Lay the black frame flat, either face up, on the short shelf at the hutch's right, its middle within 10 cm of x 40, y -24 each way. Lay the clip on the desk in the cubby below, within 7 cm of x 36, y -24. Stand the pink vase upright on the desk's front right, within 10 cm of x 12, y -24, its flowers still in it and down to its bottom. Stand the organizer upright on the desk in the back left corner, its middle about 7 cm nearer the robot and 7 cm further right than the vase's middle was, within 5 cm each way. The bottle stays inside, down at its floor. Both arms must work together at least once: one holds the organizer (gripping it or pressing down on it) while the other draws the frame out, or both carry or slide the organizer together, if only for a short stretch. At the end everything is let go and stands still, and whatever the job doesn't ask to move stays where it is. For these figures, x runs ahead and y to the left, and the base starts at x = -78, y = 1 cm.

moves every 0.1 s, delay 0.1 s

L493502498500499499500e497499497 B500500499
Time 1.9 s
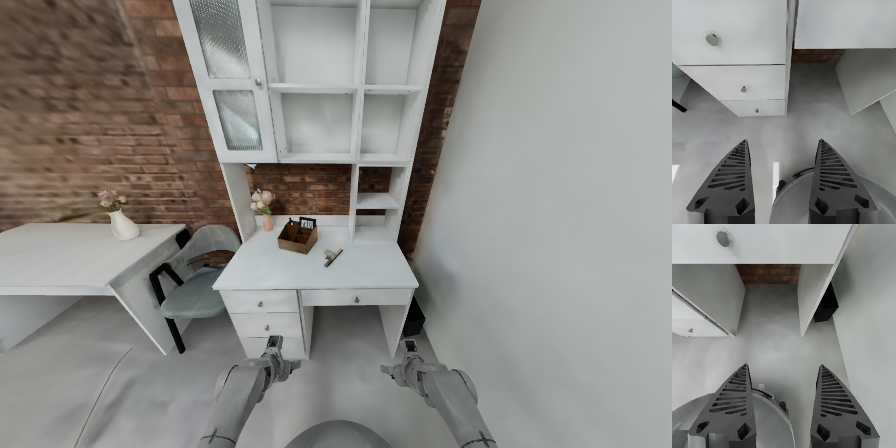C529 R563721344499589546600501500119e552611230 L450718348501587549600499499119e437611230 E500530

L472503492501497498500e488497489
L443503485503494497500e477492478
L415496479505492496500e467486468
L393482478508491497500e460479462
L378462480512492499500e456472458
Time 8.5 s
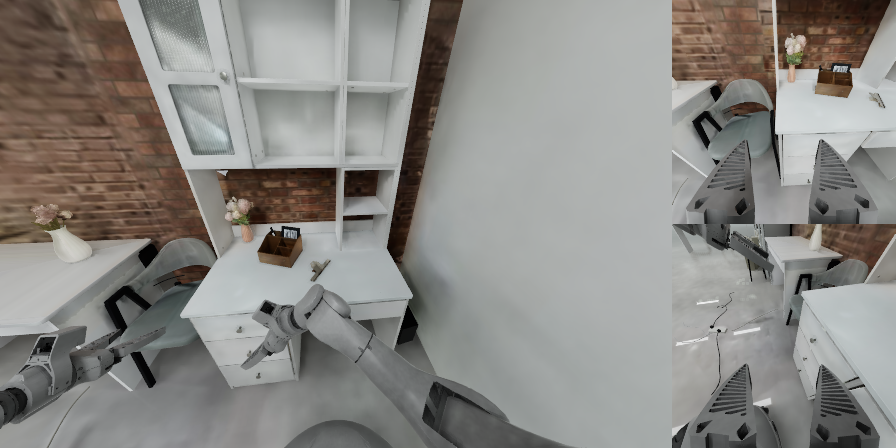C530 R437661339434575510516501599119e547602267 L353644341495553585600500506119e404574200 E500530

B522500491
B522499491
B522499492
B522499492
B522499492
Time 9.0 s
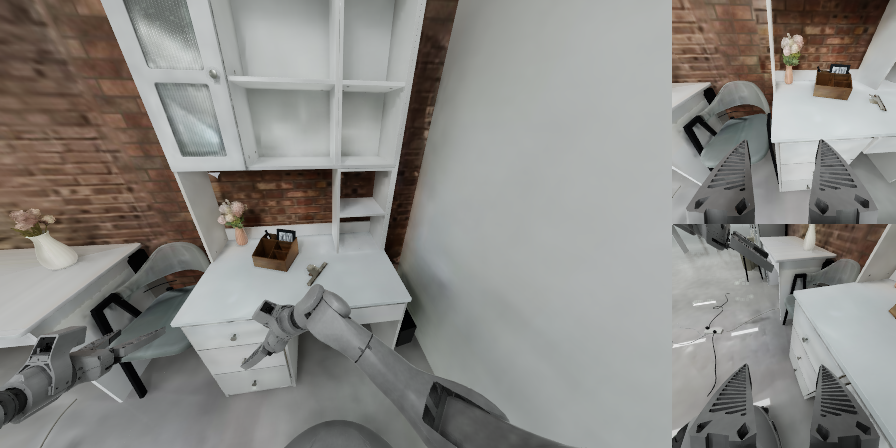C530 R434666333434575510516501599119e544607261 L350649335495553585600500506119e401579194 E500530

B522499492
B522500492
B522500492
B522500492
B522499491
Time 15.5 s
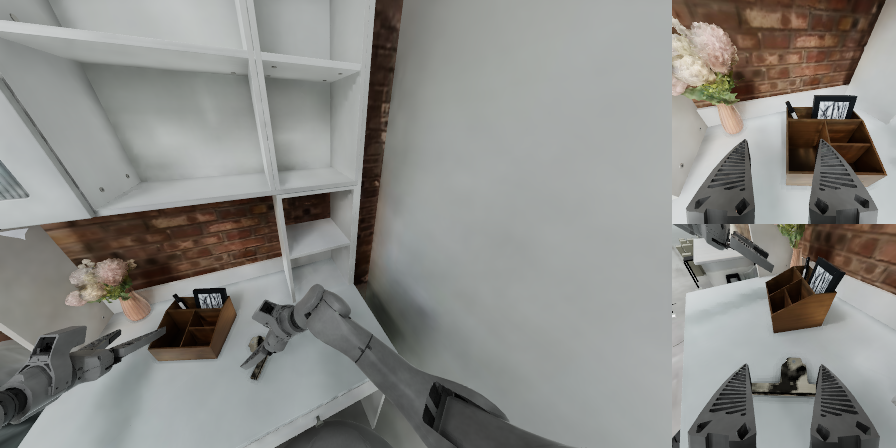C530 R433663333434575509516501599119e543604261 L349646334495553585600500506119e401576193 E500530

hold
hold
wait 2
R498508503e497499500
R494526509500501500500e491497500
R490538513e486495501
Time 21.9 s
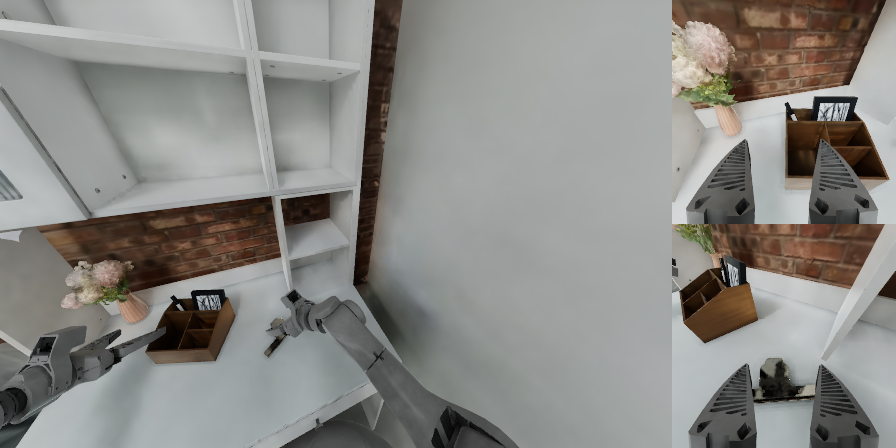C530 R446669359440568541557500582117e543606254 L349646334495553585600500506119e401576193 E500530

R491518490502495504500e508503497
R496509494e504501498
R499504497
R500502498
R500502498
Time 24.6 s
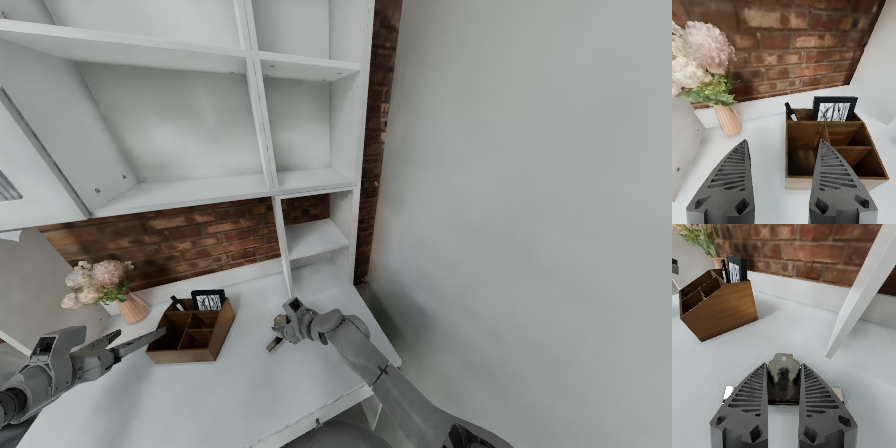C530 R448671360440564547562500578058e545607249 L349646334495553585600500506119e401576193 E500530

R512491498499509501490e494500483
R502498497
hold
R498499499
R498498499
R499499500
hold
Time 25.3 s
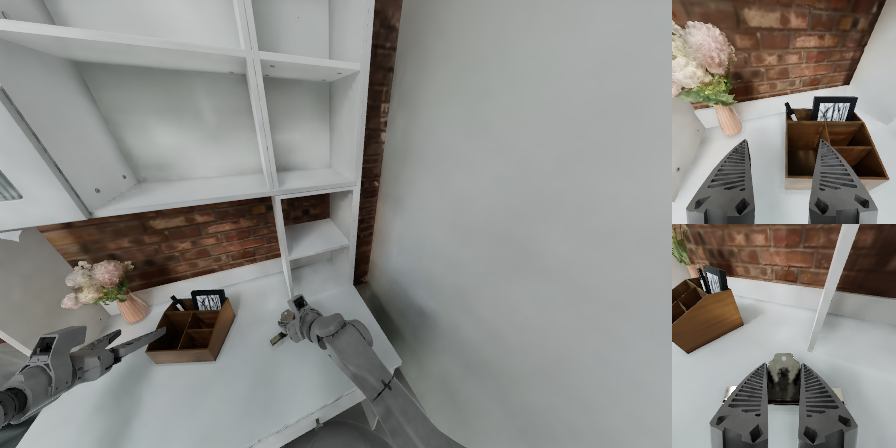C530 R453667360446565554571501570058e542607244 L349646334495553585600500506119e401576193 E500530

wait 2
R518498527501506500490e498499512
R560491583501520499490e494493539
R592480621501531500490e491487561
R576476598500526501490e492485554
R532483546500511501490e496491528
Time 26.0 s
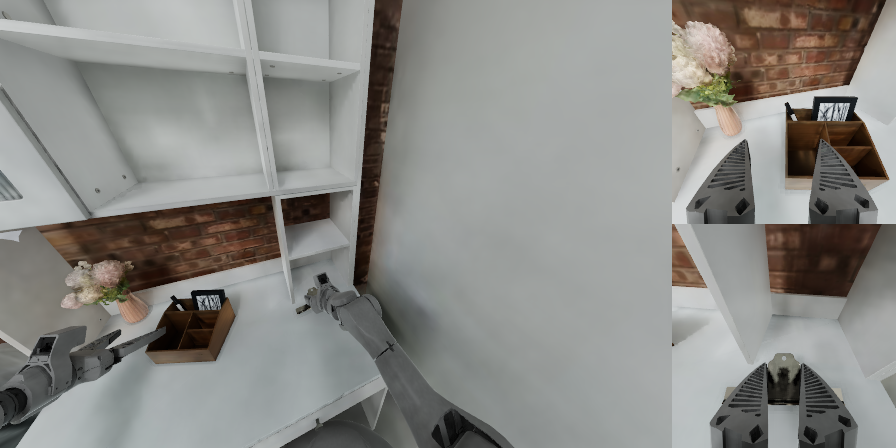C530 R478665391465565567589500546058e540605255 L349646334495553585600500506119e401576193 E500530

R503492512
R499498502
hold
hold
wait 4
R499503504e498499502
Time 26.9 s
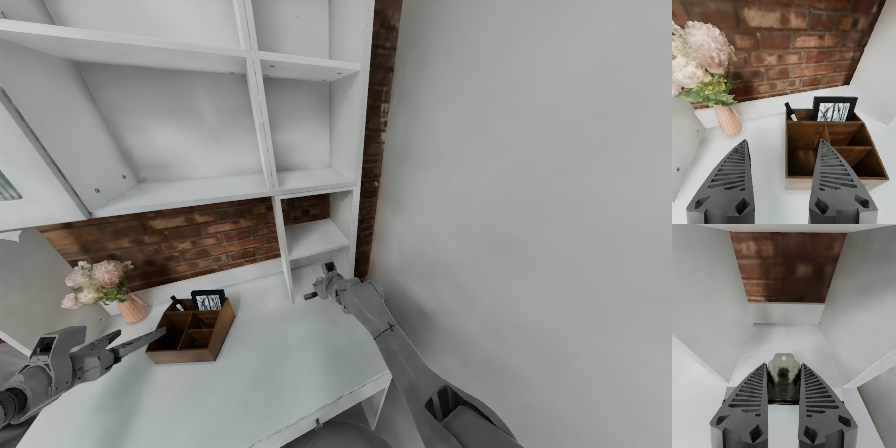C530 R482662399468565569591501541058e538602263 L349646334495553585600500506119e401576193 E500530

R495511512e495495510
R491518521e492491518
R491521527e491487524
R491520526e490485525
R492516522e491486522
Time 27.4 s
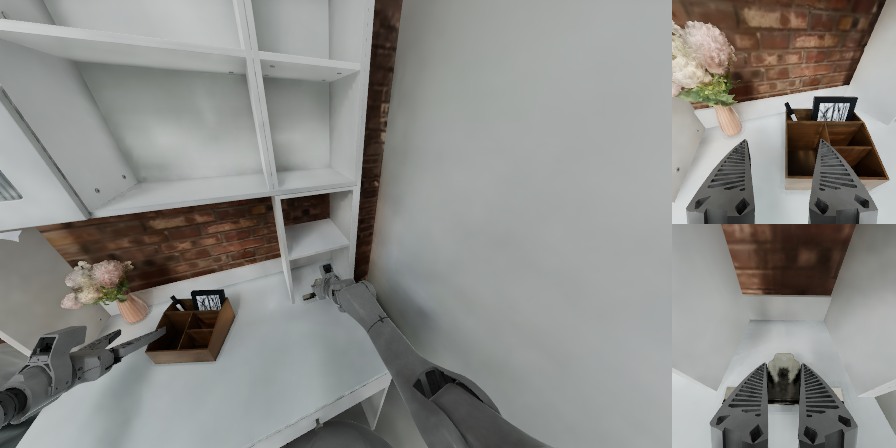C530 R479671405468565569591501541058e536599268 L349646334495553585600500506119e401576193 E500530

R494509514e494490514
R497501508e497496506
R498498503
R499498501
hold
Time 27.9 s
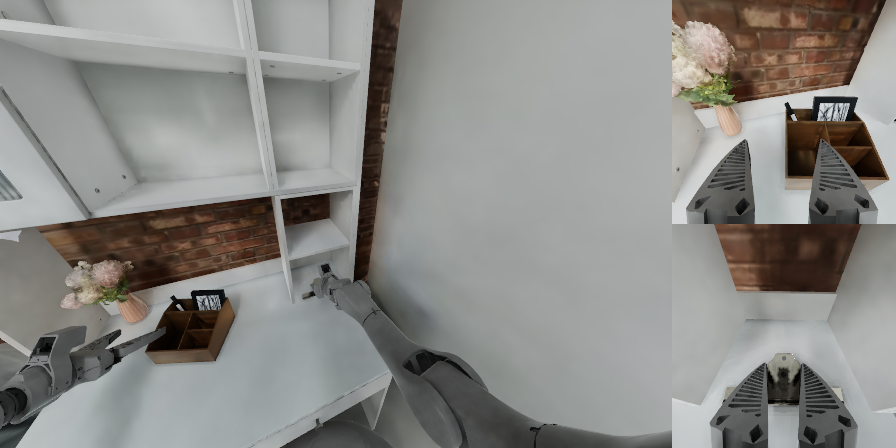C530 R478674410468565569591501541058e534595274 L349646334495553585600500506119e401576193 E500530

hold
R499499501501500500537
R500500501501500500537
R500501500500500500532
R501502499500500499507
R501502499
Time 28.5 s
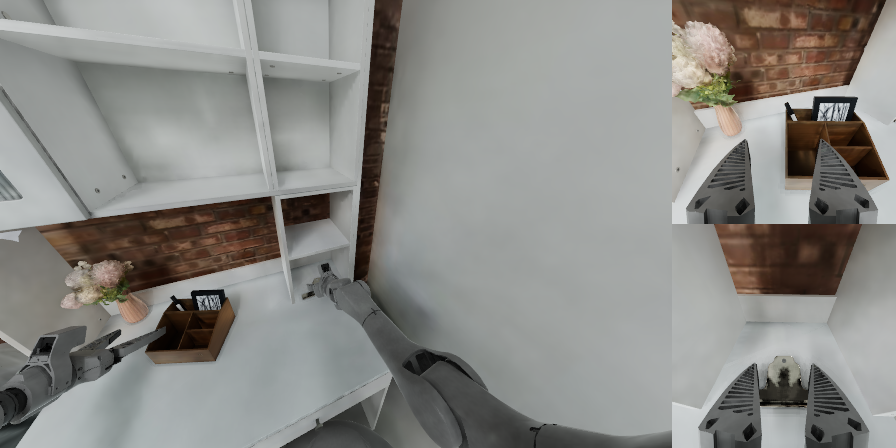C530 R477673411468564570591501541092e534595274 L349646334495553585600500506119e401576193 E500530

R501502499
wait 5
R501499500e503502500
R503494499501498502500e511506498
R504488497501495505500e522512495
R503484489501492506500e532516492
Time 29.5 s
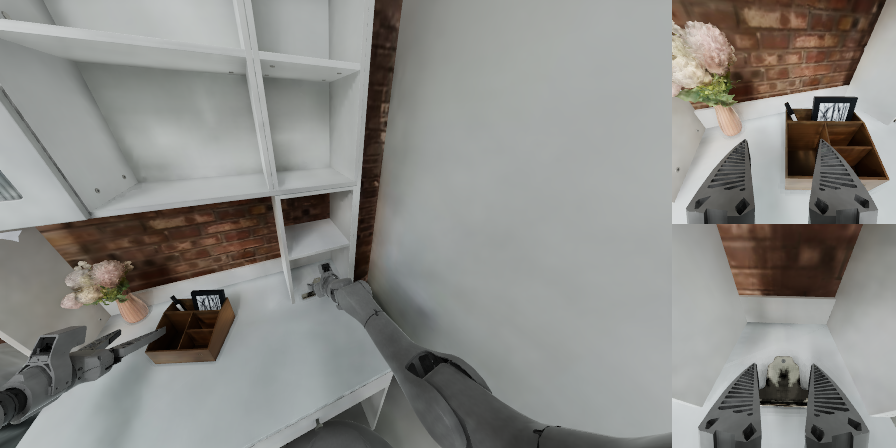C530 R478671410464563569590502544092e539598272 L349646334495553585600500506119e401576193 E500530

R498481478501489506500e540518489
R492481464500485505500e547517486
R487483449499482505500e550515485
R483486436497481505500e551511483
R481490427496481505500e547507482
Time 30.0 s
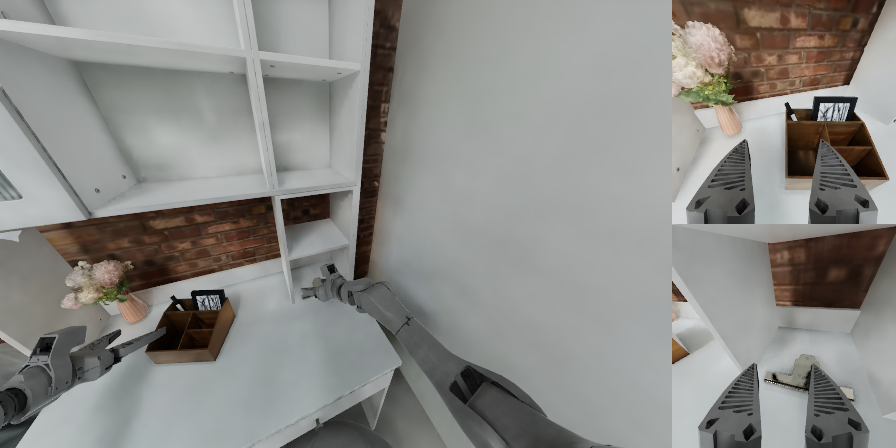C530 R471662392443558558576510564092e556604268 L349646334495553585600500506119e401576193 E500530

R483493427495483504500e542504484
R488497437495486503500e533501487
R494498459497491501500e520500492
R498499482499496501500e509500496
R498499493
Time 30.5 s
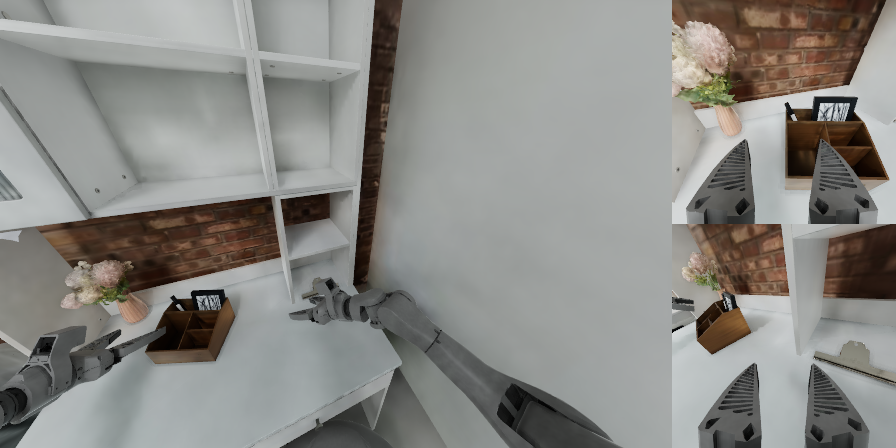C530 R465659364429558539558518579092e572606262 L349646334495553585600500506119e401576193 E500530

R498499498
R498499499
R498498499
R498498499
R499499499
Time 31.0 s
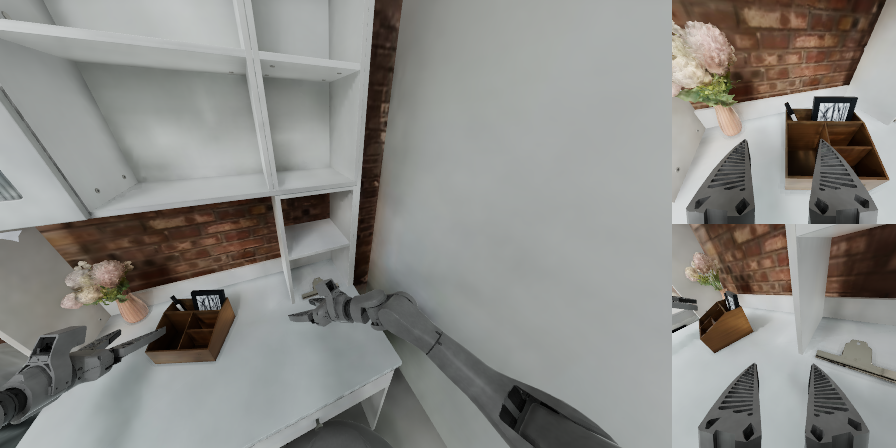C530 R465659364428558539558518580092e573606261 L349646334495553585600500506119e401576193 E500530

hold
hold
hold
L500510508e499506508
L500531525501500500500e495516527
L502545539501501500500e493522542
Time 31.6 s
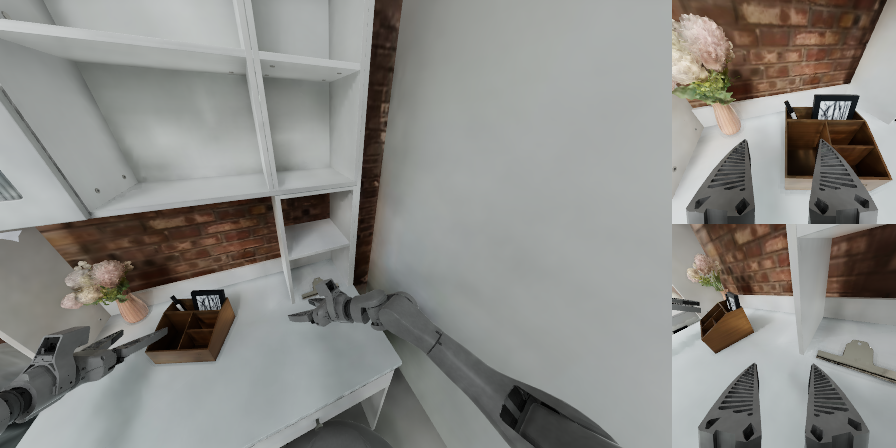C530 R465659363428558539558519580092e573606261 L349650336495553584600500506119e400577195 E500530

L501534536e493518539
L498511521e496508521
L497500508
L498499502
hold
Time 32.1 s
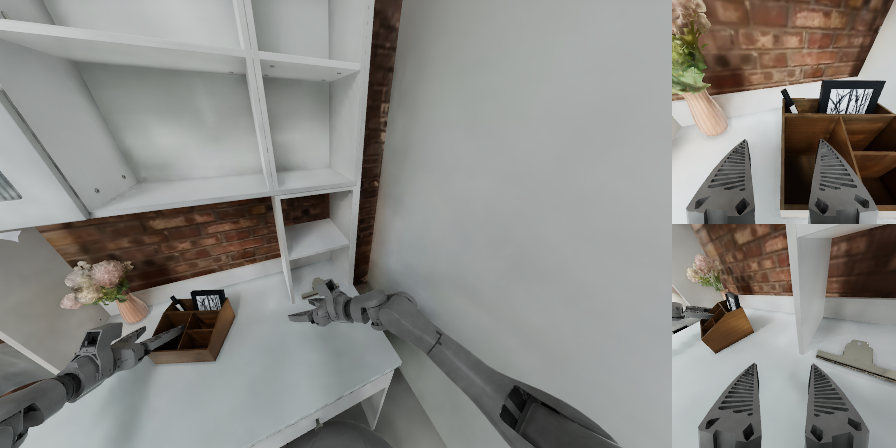C530 R465659363428558539558519580092e573606261 L350661346496553585600500506119e398583207 E500530

hold
hold
hold
hold
L500500500500501500460
L500500500500501500460
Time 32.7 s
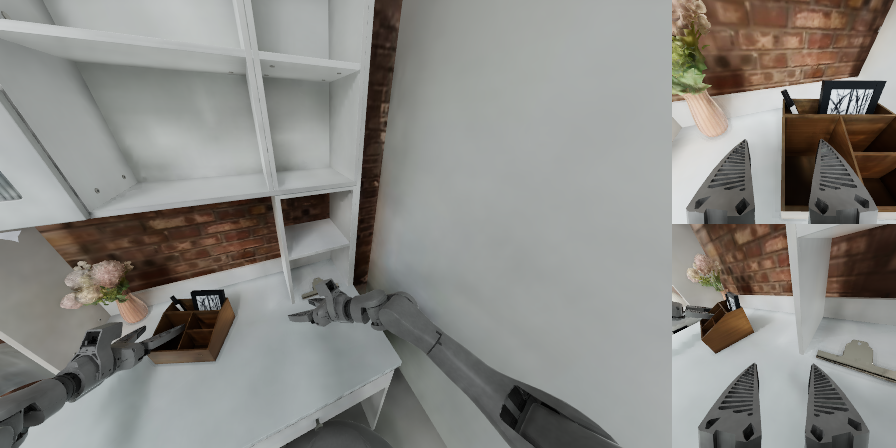C530 R465659363428558539558519580092e573606261 L350661346496553585600500505109e398583207 E500530

L501500501500500500460
L501500501500500500460
L501501500500500500460
L501502499500500500460
L501501499500500500474
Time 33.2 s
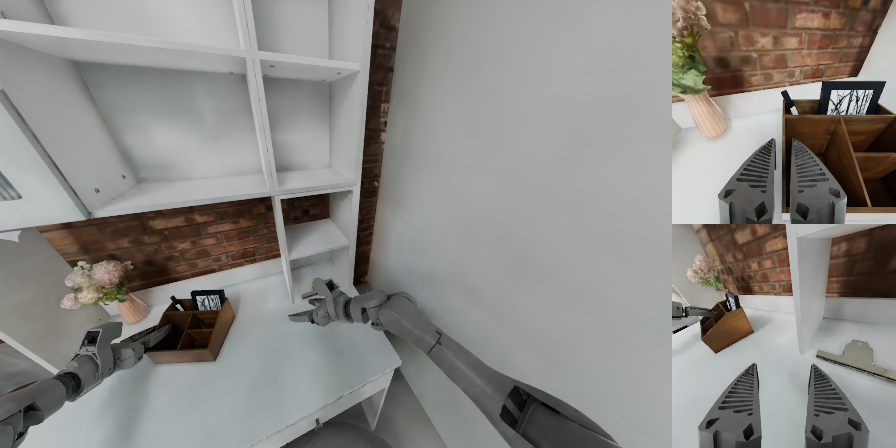C530 R465659363428558539558519580092e573606261 L350661346496552585600500505016e398583207 E500530

L500500500500500500494
L500500500500500500494
L500500500500500500494
L505500502500504500494
L509500504500508500494
L510500504500508500494
L508500504499507500494
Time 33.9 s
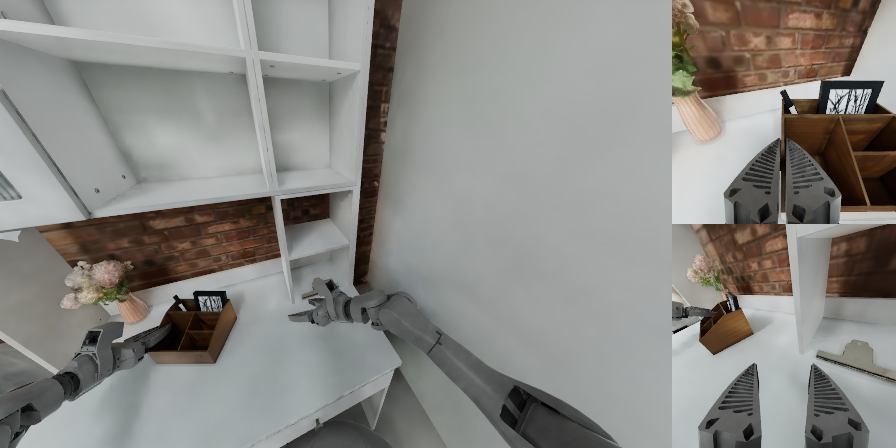C530 R465659363428558538558519580092e573606261 L352661347501552585600500499007e397582208 E500530

L509500504500507500494
L508500504500506501494
L507500504500505501494
L507500503500505500494
L506500503500505500494
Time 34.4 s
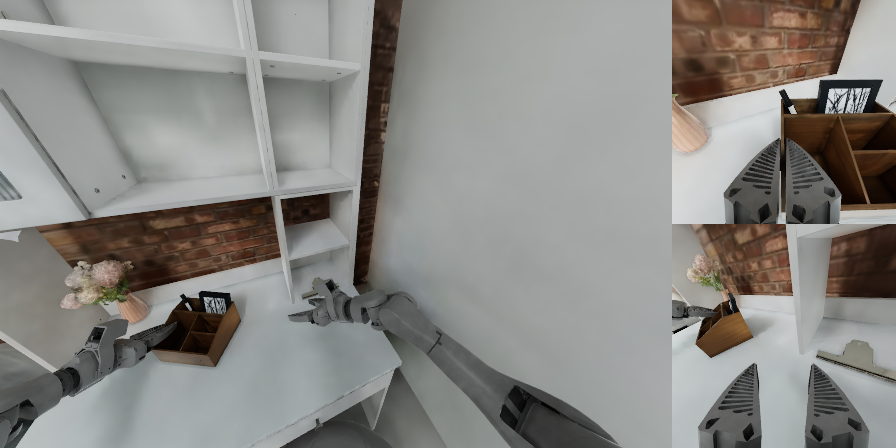C530 R465659363428558538558519580092e573606261 L356661349509552585599501489007e394580212 E500530

L506500503500505500494
L505500502500505500494
L504500502500504500494
L504500502500503500494
L504500502
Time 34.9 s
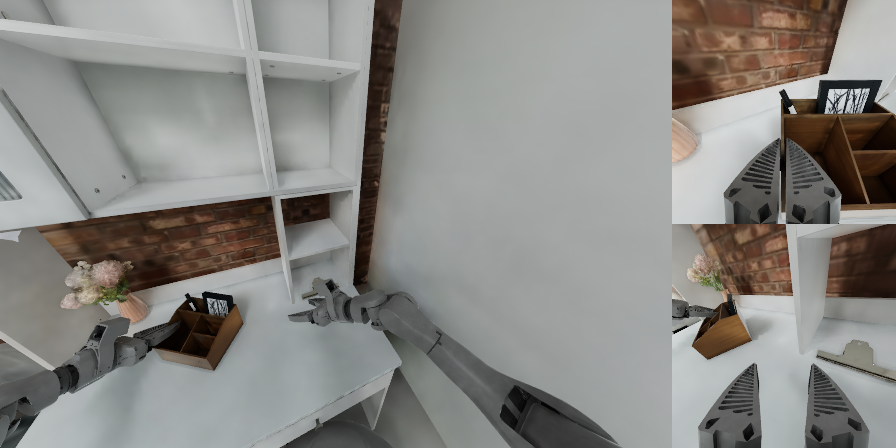C530 R465659363428558538558519580092e573606261 L358661350516552584598500482007e392579215 E500530

L504500502500503500494
L504500502499503500494
L503500502499502500494
L503500501500502500494
L503500501500503500494
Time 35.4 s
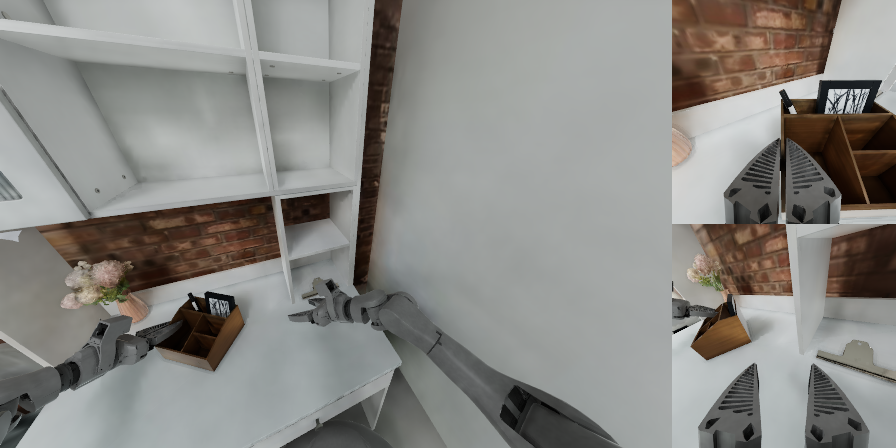C530 R465659363428558538558519580092e573606261 L360661350519553583598500478007e391579217 E500530

L503500501
L503500502500502501494
L503500502500503500494
L503499501
L502499501500502500494
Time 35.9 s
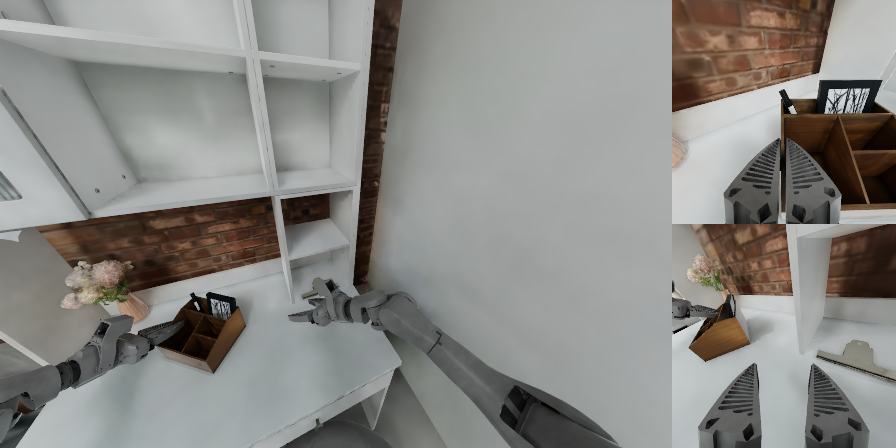C530 R465659363428558538558519580092e573606261 L361661351522552582597500474007e390578218 E500530

L503500501
L503499502500502501494
L502499502
hold
hold
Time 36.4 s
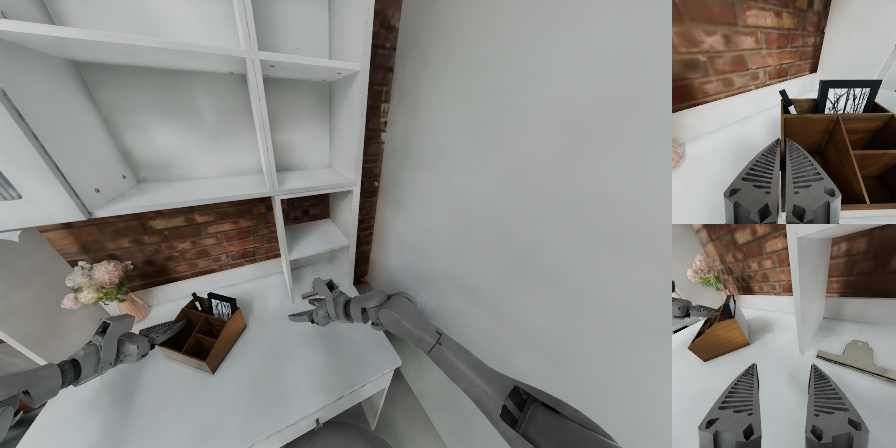C530 R465659363428558538558519580092e572606262 L362661351523553582596500472007e390578219 E500530

hold
R488496501499498501500e493499508
R457485501498493503500e478494526
R422468500498486506500e461486546
R402451498499481507500e449475558
R404444494501479505500e446466558
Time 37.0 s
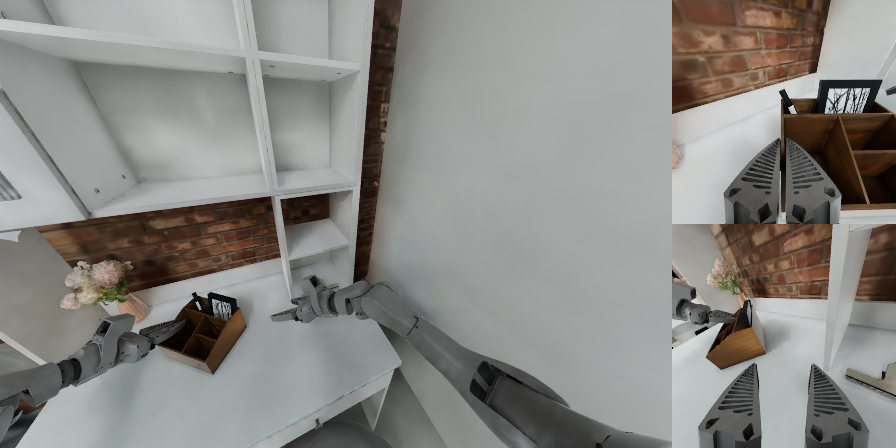C530 R444653360421555525545525586092e564602271 L362661351523553582596501472007e390578219 E500530

R420447491502481502500e452463549
R450463495503488500500e468472532
R478480500502495500500e486486515
R494492502
R499498501
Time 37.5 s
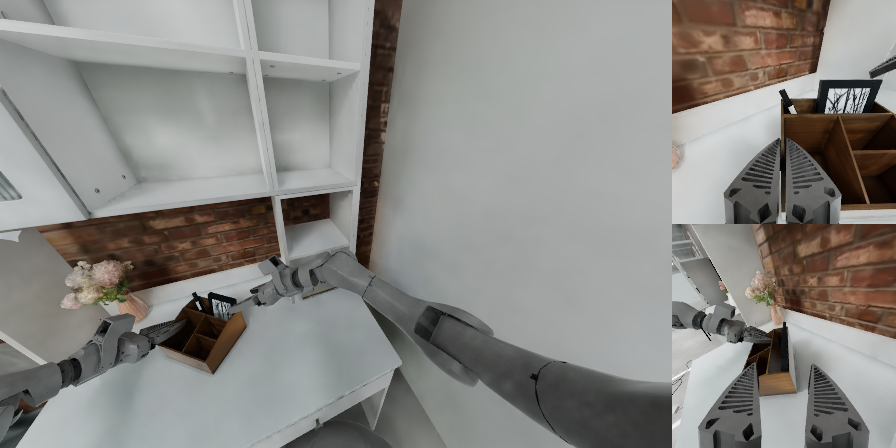C530 R417637355415553508524525594092e547591288 L362661351524553582596501472007e390578219 E500530

R499498501
hold
hold
hold
hold
hold
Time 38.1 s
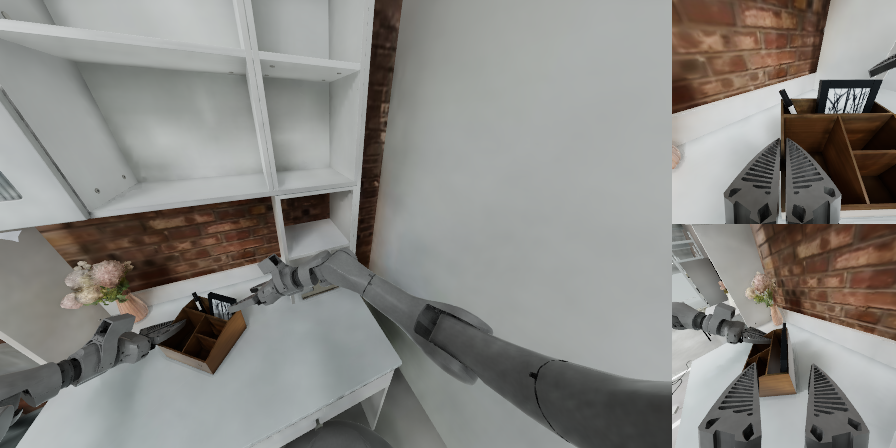C530 R417637356415553508524525594092e546590288 L362661351524553582596501472007e390578219 E500530

hold
R496503501e496499500
R487508503e487496500
R477513505500501501500e477493500
R472516505e471490499
R474516504e472489498
R482510502e480491499
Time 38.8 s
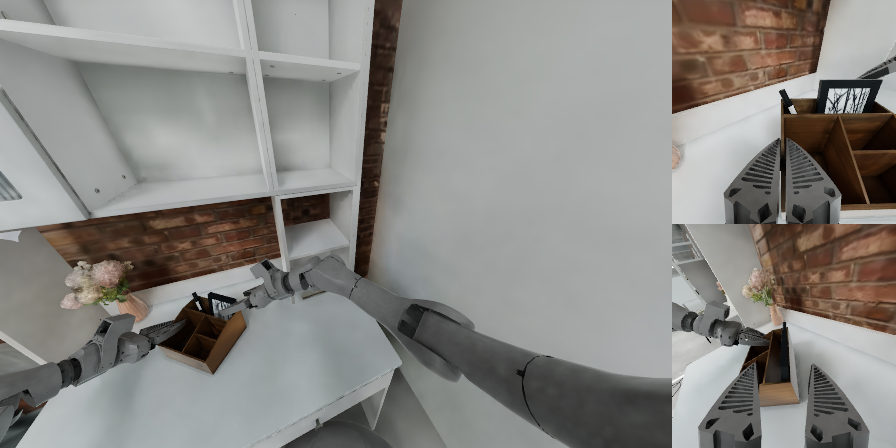C530 R408643356415552508525526593092e539588288 L362661351524553582596501472007e390578219 E500530

R492504502e491496499
R499501502
R501501502
R501501503
R501501503
R501501503
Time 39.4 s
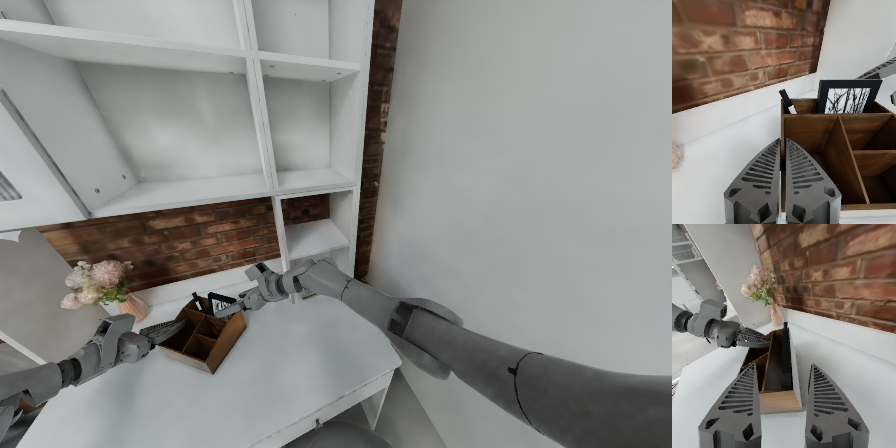C530 R404644356415552508524526593092e534586287 L362661351524553582596501472007e390578219 E500530

R501500502
hold
hold
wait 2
R500500500500500499460
R500500500500500499460
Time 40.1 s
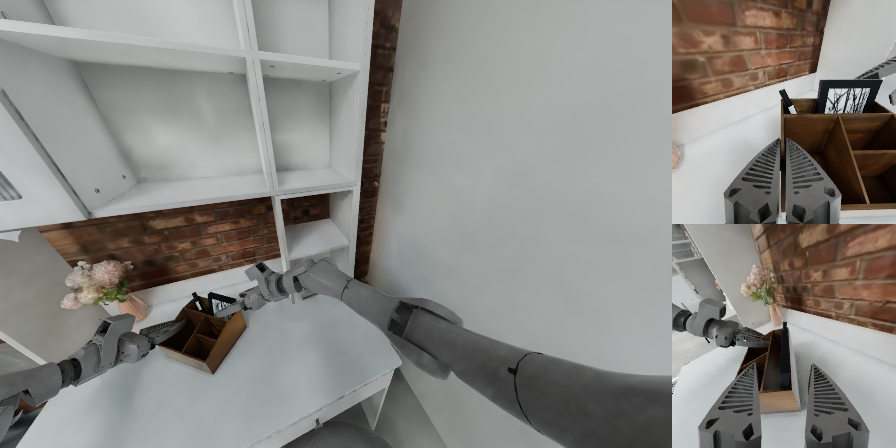C530 R405644357415552508525525594083e534586287 L362661351524553582596501472007e390578219 E500530

R501501501500500500460
R500501500500500500460
R500500500500500500460
R500501499500500500484
R500501499500500500484
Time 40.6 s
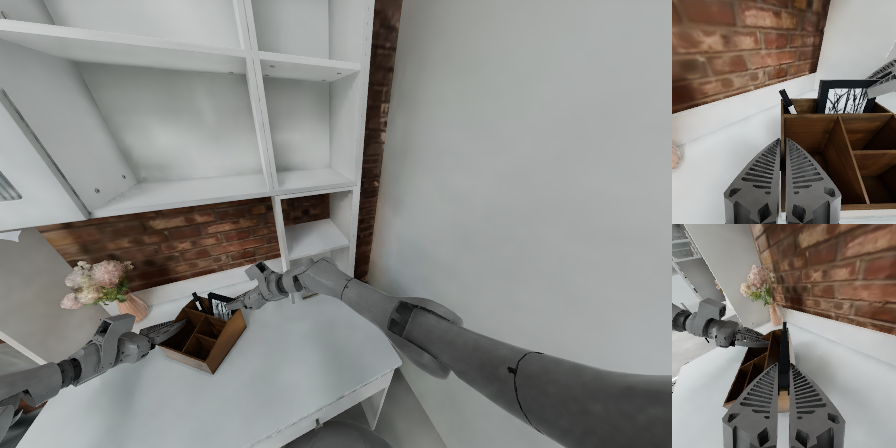C530 R405644357415552508525525594016e534586288 L362661351524553582596501472007e390578219 E500530

R500501500500500500484
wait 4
R499492501e500499502
R497471505499501500490e501494507
R496445509e501489513
R497425508e502485518
R500421503e503484518
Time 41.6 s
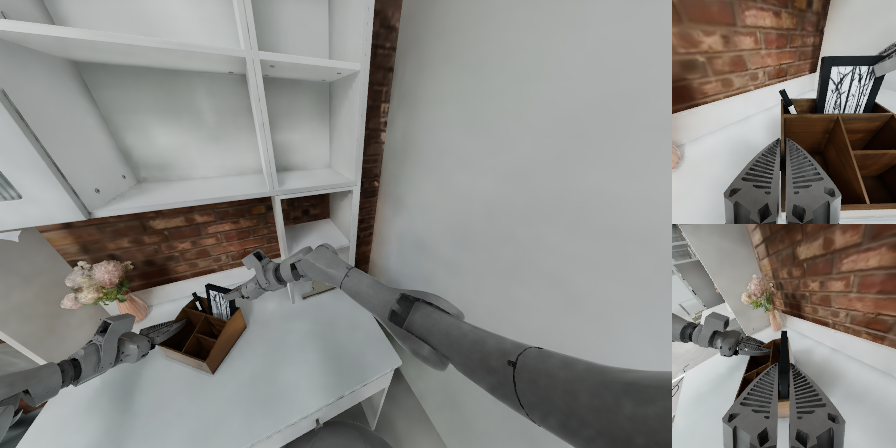C530 R404631359416553509526526593016e534583290 L362661351524553582596501472007e390578219 E500530

R503432498501499501490e503486515
R504456496e502491510
R502480497e501495505
R500493499
R500496499
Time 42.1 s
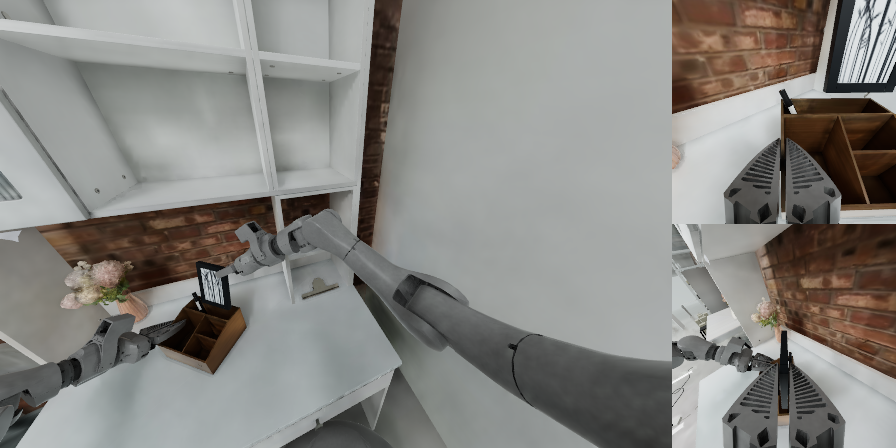C530 R405609359415552509525525593016e535579295 L362661351524553582596501472007e390578219 E500530

R500497499
R499497499
R499497499
R500498499
R500498499
hold
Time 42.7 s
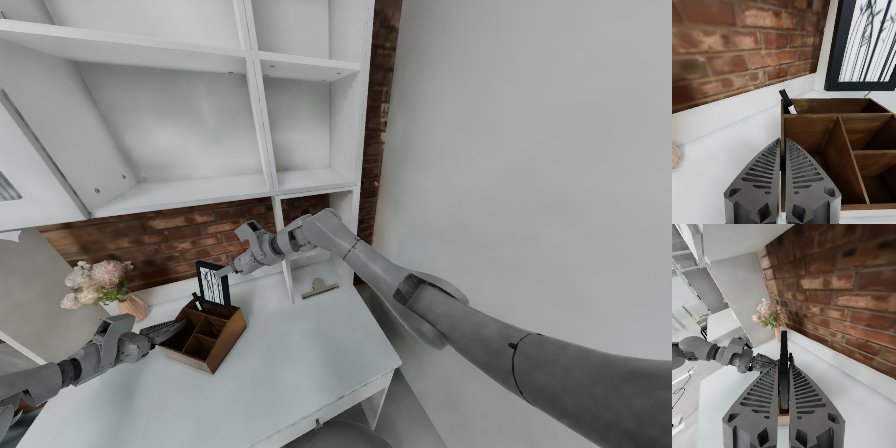C530 R405608359415552509525525593016e535579295 L362661351524553582596501472007e390578219 E500530

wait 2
R499499499e500500500
R499497495497500504490e502506497
R499493490493501508490e505514490
R502492485490503513490e509523482
R506490484488505516490e512530475
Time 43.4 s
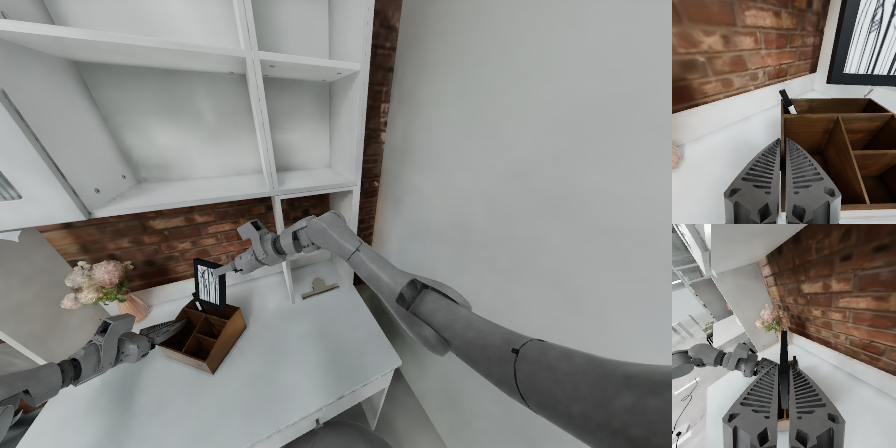C530 R405605356411546507524533591016e537582293 L362661351524553582596501472007e390578219 E500530

R514490487485507518490e514534468
R523489490484508519490e515536461
R534492494484511520490e518537453
R546496497483513520490e521537445
R557501499483514518490e522533440
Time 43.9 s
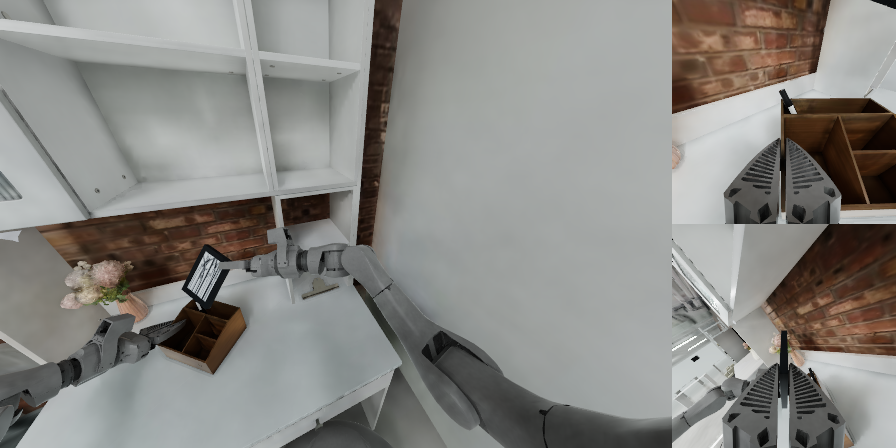C530 R417595354402516513520562576016e544597276 L362661351524553582596501472007e390578219 E500530

R567507499484516516490e523529434
R574511496486517514490e524523429
R578516491487516512490e525517426
R577518485488515510490e525509427
R574518480489515507490e525502428
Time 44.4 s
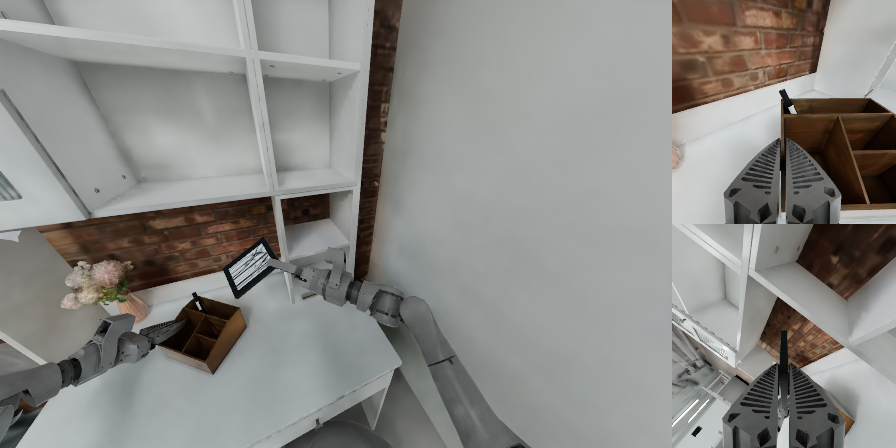C530 R453594355408496539519582553016e556609245 L362661351524553582596501472007e390578219 E500530

R568516475490513504490e524496431
R559513472491511503490e521491438
R549510471492509502490e519487445
R539507473493506501490e517486453
R529504476495504500490e514487464
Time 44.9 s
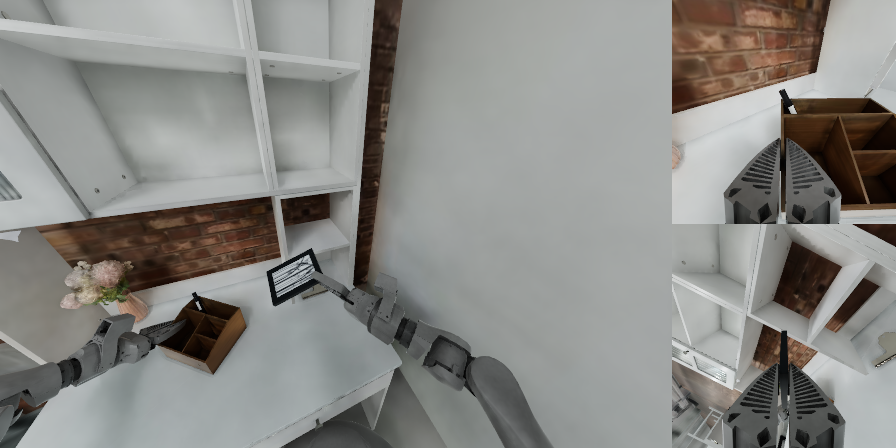C530 R487598345419497559523591536016e568606215 L362661351524553582596501472007e390578219 E500530

R520503481496503500490e510488472
R511503488497502500490e506492482
R504503495e503496491
R501501498
hold
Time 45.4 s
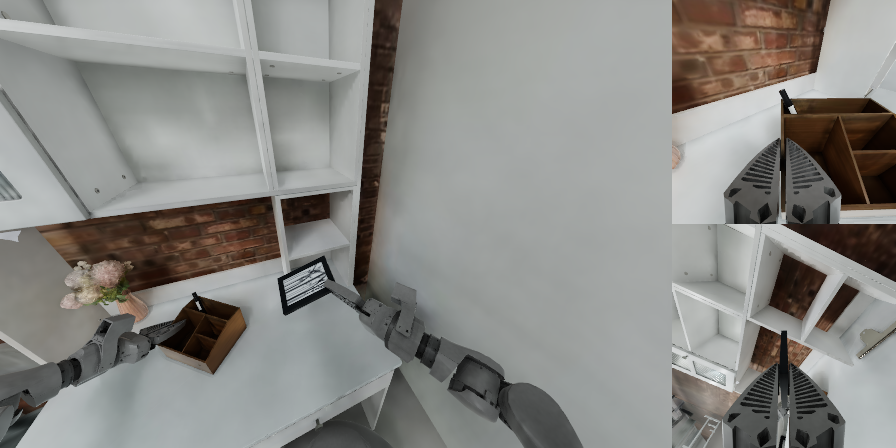C530 R493599340421500561524592532016e571603206 L362661351524553582596501472007e390578219 E500530

hold
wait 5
R502500510500503501490e496502503
R509500536498509506490e485507512
R516502568496516511490e471512526
R518502590494521515490e461514539
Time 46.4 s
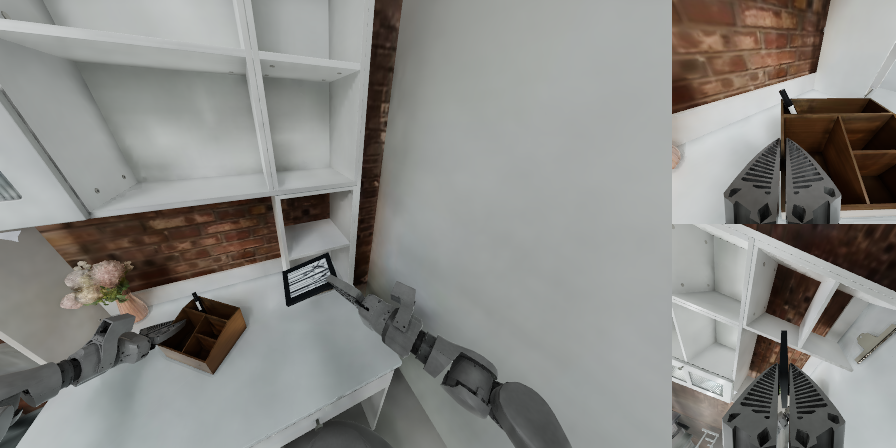C530 R496600353429497570521594525016e565604211 L362661351524553582596501472007e390578219 E500530

R512503595491522517490e455512546
R502505590489519517490e453507550
R491505576489515516490e457502547
R483502558491511513490e464498540
R486499535495506507490e477497526
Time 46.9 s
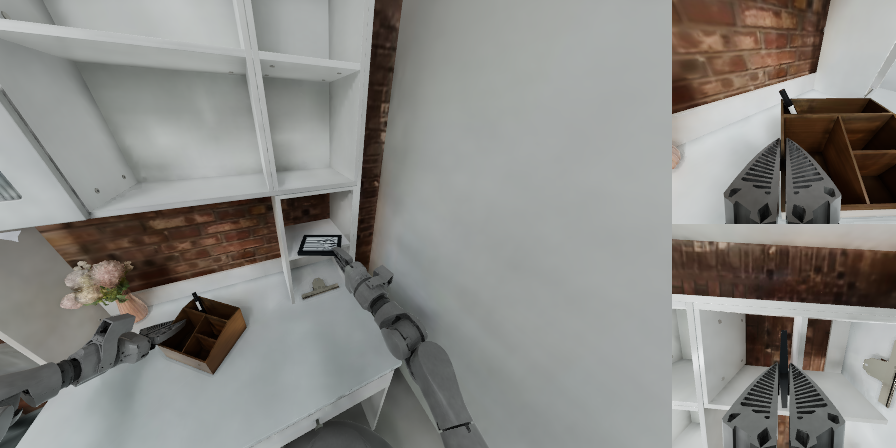C530 R496606389453497588501600504016e548608228 L362661351524553582596501472007e390578219 E500530

R493496516499502503490e490498513
R496496505
R497497501
R497497501
R497497501
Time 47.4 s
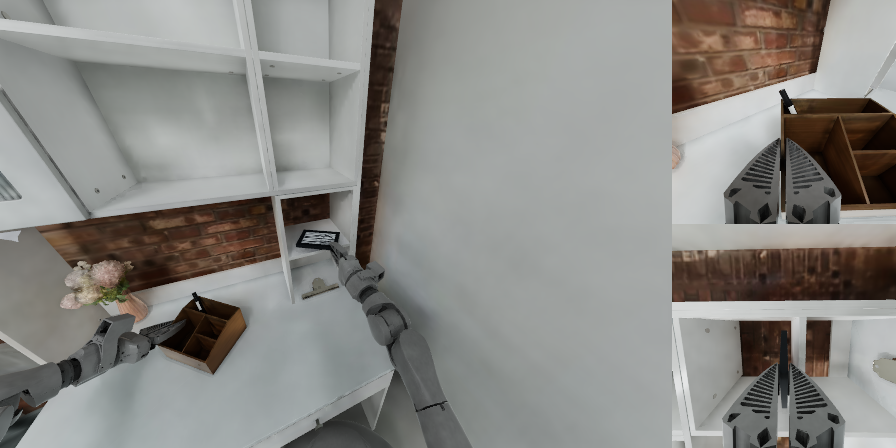C530 R494606395456498590497600501016e543607233 L362661351524553582596501472007e390578219 E500530

R497497501
R498498500
hold
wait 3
R498505503e499500503
R495516507499500499490e498500508
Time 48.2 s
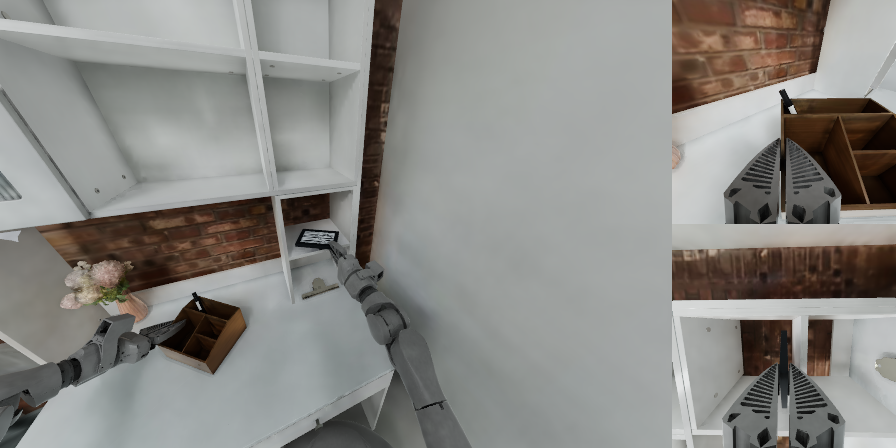C530 R493605396456497590497600502016e543607234 L362661351524553582596501472007e390578219 E500530

R494519508e498500509
R497510505e499500505
R500503502
hold
hold
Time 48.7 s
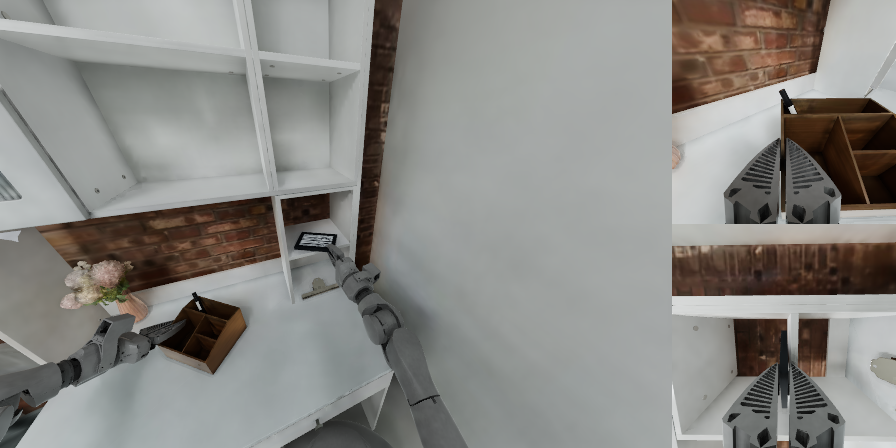C530 R492610398456498590497600501016e542607236 L362661351524553582596501472007e390578219 E500530

hold
R501500500500500500540 L500501500500500500540
R501500500500500500540 L500500500500500500540
R501501500500500500536 L500500500500500500540
R500501500500500500511 L500501499500500499540
L500501499500500499540
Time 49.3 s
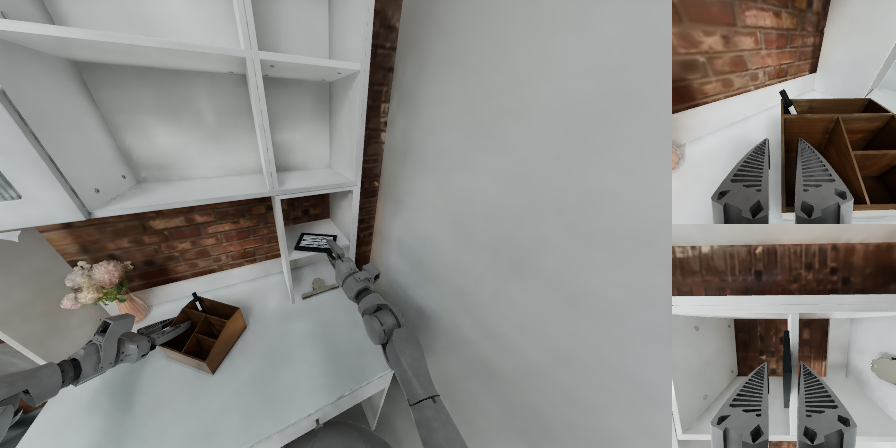C530 R492610398456498590497600501056e542607236 L362661351524553582596501472057e390578219 E500530

L501500500500500500533
L501499501500501500518
L500501500500500500507
hold
hold
